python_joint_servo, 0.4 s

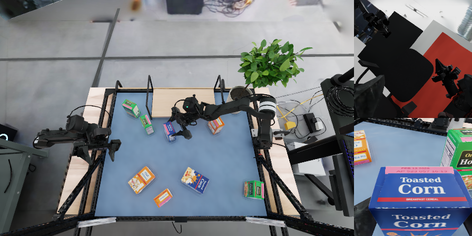R joints -18 115 62 20 -35 -20, 54 50 101, -35 83 -43, 92 39 0, 72. L joints 3 0 1 25 59 -65, -141 316 266, -83 -51 23, -26 72 65, 80. Camera -252 15 920, 41 0 -91, 0 -100 0
right.servo_j([-0.307, 2.011, 1.089, 0.355, -0.615, -0.353])
right.gripper.move(0.072)
left.servo_j([0.053, 0.000, 0.015, 0.428, 1.027, -1.130])
left.gripper.move(0.080)

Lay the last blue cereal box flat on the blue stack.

right.servo_j([-0.264, 1.867, 1.228, -0.036, -0.556, -0.571])
right.gripper.move(0.066)
